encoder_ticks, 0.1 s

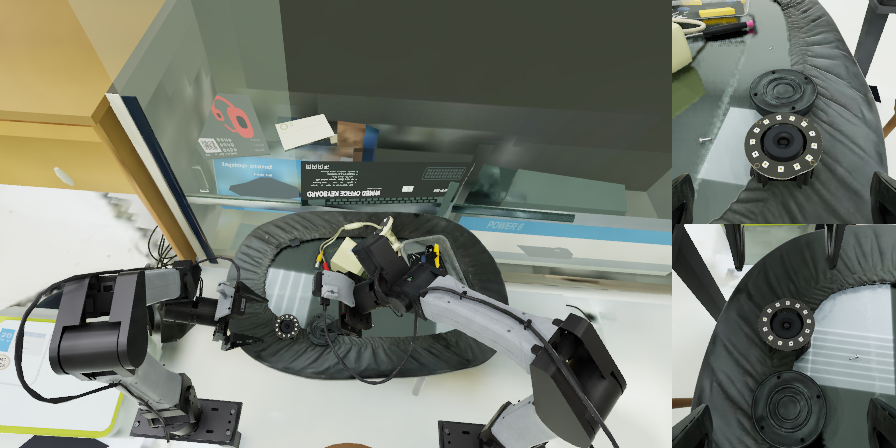R joints 47 93 62 -25 -32 -37, 205 41 136, -7 71 -70, 100 8 -2, 75. L joints 11 94 34 -46 67 107, 198 189 74, 6 -92 -38, -100 -7 1, 87. Camera -86 14 893, 56 3 -83, 8 -100 2
2582,3110,2755,1763,1681,1622,75,2169,3114,2432,1519,2811,3265,87

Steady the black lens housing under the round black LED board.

done
